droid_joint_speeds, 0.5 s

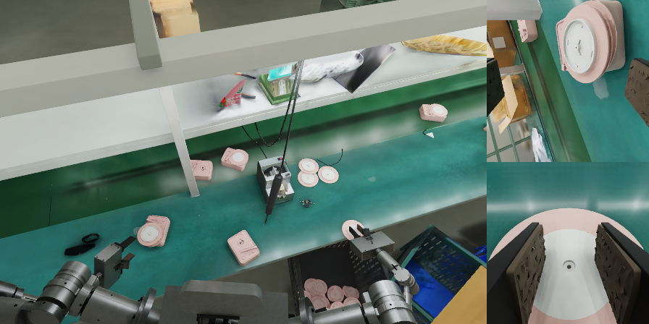R joints 68 -89 -66 -96 82 41 -61, 423 -524 25, 79 27 -55, 32 -95 0, 30. L joints 114 22 -22 -135 81 59 -42, 243 412 143, 79 -27 -55, -52 18 -84, 77. Camera -98 -49 1263, 57 3 -82, 6 -100 0

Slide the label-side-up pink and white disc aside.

[-0.03, 0.02, 0.03, -0.08, -0.03, 0.03, 0.08, 0.61, 0.00, 0.00, 0.00, 0.00, 0.00, 0.00, 0.00, 0.00]
